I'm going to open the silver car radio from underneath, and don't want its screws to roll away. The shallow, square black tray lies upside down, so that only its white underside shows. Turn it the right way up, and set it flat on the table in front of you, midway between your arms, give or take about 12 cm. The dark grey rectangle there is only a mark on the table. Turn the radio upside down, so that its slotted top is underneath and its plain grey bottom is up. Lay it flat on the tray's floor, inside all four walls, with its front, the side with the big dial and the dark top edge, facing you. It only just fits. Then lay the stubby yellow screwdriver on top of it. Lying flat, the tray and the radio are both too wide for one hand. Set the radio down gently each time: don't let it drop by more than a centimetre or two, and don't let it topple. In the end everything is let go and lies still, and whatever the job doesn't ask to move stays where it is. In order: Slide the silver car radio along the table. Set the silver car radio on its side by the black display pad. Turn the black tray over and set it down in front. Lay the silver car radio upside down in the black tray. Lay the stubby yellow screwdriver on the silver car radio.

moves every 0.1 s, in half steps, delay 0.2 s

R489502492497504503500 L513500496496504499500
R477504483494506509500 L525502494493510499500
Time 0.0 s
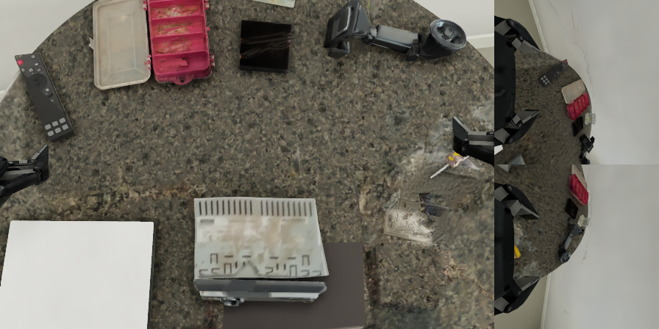C572 R582689332480557580597498525107e573657208 L418694324520560578597498476107e434658203

R456506468492510514500e487500476 L545500491489516497500e455492504
R444508457489514520500e481500471 L558502486483520495500e444488509
R451510461489508514500 L548500488486520497500
R451508464490510516500 L551498491487520496500
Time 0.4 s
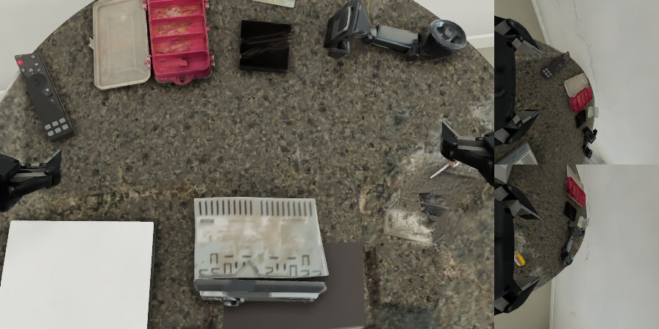C572 R575690327481560578598509517107e569657205 L426695321529566570594492468107e429657205

R444508460489514520500 L559500488484522496500
R443508458489512520500e468498472 L556498491486520497500
R446508458489512517500e492494468 L558498489486520495500
R447510454486514517500 L562500488483522495500e465488536
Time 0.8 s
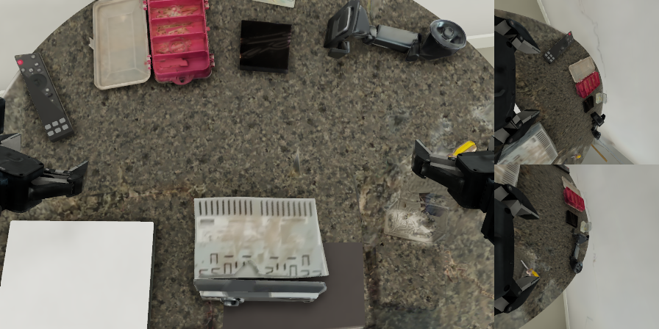C572 R565692319479563575597522508107e563657201 L437696318540571557589486456107e423656209

R448510456488512516500 L555502489484520496500e468486536
R448510456489512517500 L551502488486522497500
R446512453486514520500 L561504484483524495500
R451514455486512517500 L555502489484520496500
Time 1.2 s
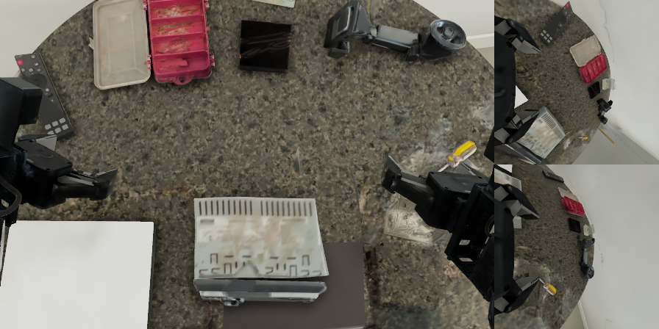C572 R554693311478566572594534497107e562656195 L449696315551575542581476446107e418654216

R450512457488512516500 L555500489484520496500
R443512453488514519500 L561502486483522495500
R447514454489512517500e506484459 L554502488484520496500
R446514453488512519500e506484459 L554502488484520496500
